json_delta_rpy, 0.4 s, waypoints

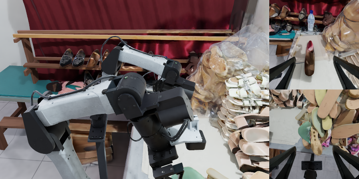R 269 -268 305, 45 2 -89, 0 -100 -3, 98. L 349 258 213, 18 82 -54, 98 -13 14, 97. Camera 159 -651 763, 2 85 -52, 100 -3 0

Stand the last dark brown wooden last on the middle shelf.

{"right": {"position": {"x": -0.1, "y": 0.2, "z": 0.1}}, "left": {"position": {"x": -0.9, "y": 52.7, "z": -155.8}, "rotation": {"roll": 3.4, "pitch": 8.4, "yaw": 0.8}, "grip": 1.00}}
